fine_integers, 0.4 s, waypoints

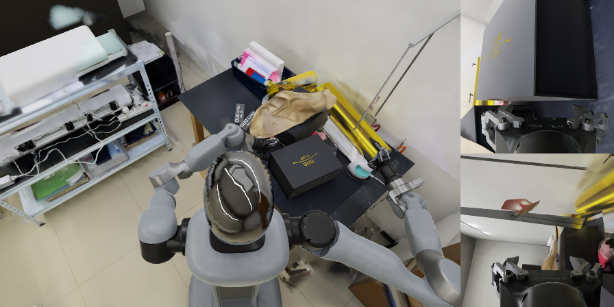R 403 -581 277, 96 28 0, 2 -10 -100, 90. L 497 -249 72, 0 -81 -58, -24 57 -79, 102. Camera -198 20 1214, 53 -2 -85, -4 -100 -1
40311,-58096,27673,-13915,9437,-10738,8951,49697,-24865,7248,3270,-26815,13749,10180

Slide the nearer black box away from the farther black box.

40290,-58103,27648,-13927,9439,-10722,9032,48836,-27346,7015,3235,-26853,13693,10180
